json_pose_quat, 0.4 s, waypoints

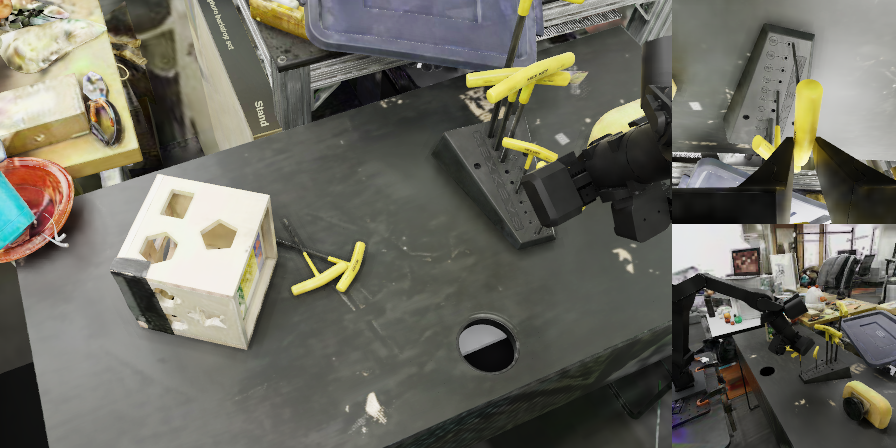R 427 -190 149, 52 4 -85, -9 100 0, 10. Camera 95 264 783, 51 -24 -83, -42 -91 0
{"arm": {"position": [0.427, -0.190, 0.149], "rotation": [0.269, -0.042, 0.962, 0.011], "gripper": 0.010}}

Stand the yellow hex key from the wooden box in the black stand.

{"arm": {"position": [0.432, -0.193, 0.144], "rotation": [0.269, -0.042, 0.962, 0.009], "gripper": 0.000}}
